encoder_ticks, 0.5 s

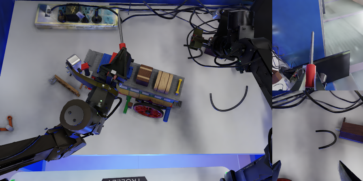R joints 1 95 74 -30 -10 16, 443 -267 146, 58 18 -80, -11 -95 -30, 86. L joints -59 81 43 51 -33 -69, 308 -2 320, 90 -41 15, -23 -14 96, 14. Camera -4 10 856, 38 -7 -92, -4 -100 6
2057,3132,2892,1703,1930,2231,86,1381,2965,2533,2629,1669,1265,14

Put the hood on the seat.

2053,3188,2840,1848,2103,2241,87,1381,2965,2533,2629,1669,1265,0
